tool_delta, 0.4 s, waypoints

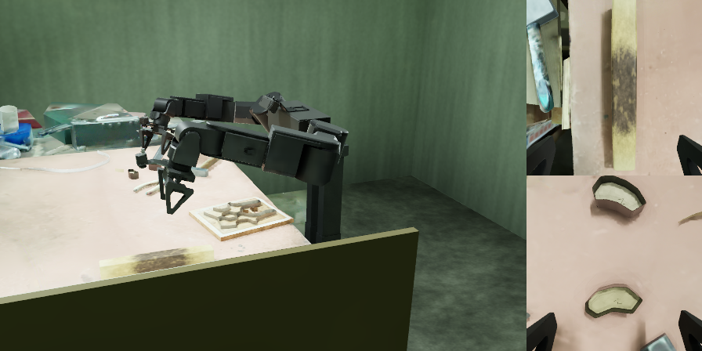R -408 639 2031, -23 89 -39, -86 0 52, 89. L -229 530 1266, -32 94 -11, -31 0 95, 89. Base. Camera 714, 0 34 94, 100 0 0

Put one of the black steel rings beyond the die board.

R501500499501501500499 L499499500500500498502
